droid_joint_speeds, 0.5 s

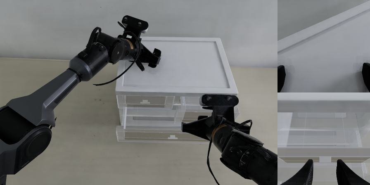R joints 30 75 -40 -51 26 68, 327 -198 186, 71 1 -70, 1 -100 -1, 28. L joints -30 126 -120 1 37 0, 543 -10 243, 68 -37 -63, -48 -88 0, 99. Camera 5 -23 716, 61 3 -79, 6 -100 0

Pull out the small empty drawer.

[0.09, -0.11, 0.09, -0.01, 0.08, 0.06, 0.86, 0.00, 0.00, -0.01, 0.01, 0.01, -0.01, 0.00]
